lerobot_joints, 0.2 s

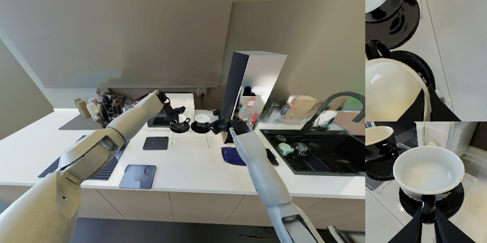R joints -26 -16 12 93 -6 -50 32, 750 -118 222, 71 53 -47, 59 -81 -1, 15. L joints 72 27 -64 -56 4 9 85, 764 94 233, -4 -48 -88, -96 25 -9, 6. Torso joints -217. Base. Camera 152 60 693, 81 0 -59, -1 -100 -1
{"right_j1.pos": -26.4, "right_j2.pos": -15.6, "right_j3.pos": 12.2, "right_j4.pos": 92.6, "right_j5.pos": -5.5, "right_j6.pos": -50.2, "right_j7.pos": 32.4, "right_grip.pos": 17, "left_j1.pos": 71.6, "left_j2.pos": 27.1, "left_j3.pos": -63.8, "left_j4.pos": -56.4, "left_j5.pos": 4.0, "left_j6.pos": 8.6, "left_j7.pos": 85.0, "left_grip.pos": 7, "t1.pos": -217.1, "forward.pos": 0.0, "left.pos": 0.0, "turn_left.pos": 0.0}

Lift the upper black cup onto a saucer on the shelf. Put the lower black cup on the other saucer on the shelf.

{"right_j1.pos": -26.9, "right_j2.pos": -15.6, "right_j3.pos": 12.2, "right_j4.pos": 92.0, "right_j5.pos": -5.5, "right_j6.pos": -50.0, "right_j7.pos": 32.4, "right_grip.pos": 0, "left_j1.pos": 71.8, "left_j2.pos": 27.2, "left_j3.pos": -63.7, "left_j4.pos": -56.4, "left_j5.pos": 4.0, "left_j6.pos": 8.5, "left_j7.pos": 84.8, "left_grip.pos": 0, "t1.pos": -217.1, "forward.pos": 0.0, "left.pos": 0.0, "turn_left.pos": 0.0}
